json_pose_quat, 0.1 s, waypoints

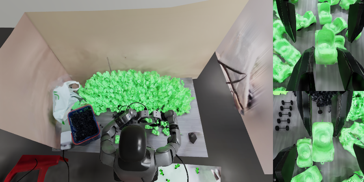R 295 -106 64, -2 78 -62, 100 2 -1, 80. L 292 -76 71, 0 -71 -70, -100 -1 2, 28. Camera -102 -5 1100, 53 1 -85, 3 -100 1
{"right": {"position": [0.295, -0.106, 0.064], "rotation": [0.313, -0.631, -0.642, -0.303], "gripper": 0.080}, "left": {"position": [0.292, -0.076, 0.071], "rotation": [0.277, 0.658, -0.645, 0.270], "gripper": 0.028}}

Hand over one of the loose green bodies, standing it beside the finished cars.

{"right": {"position": [0.295, -0.105, 0.064], "rotation": [0.313, -0.632, -0.642, -0.302], "gripper": 0.076}, "left": {"position": [0.292, -0.076, 0.072], "rotation": [0.276, 0.659, -0.645, 0.271], "gripper": 0.000}}
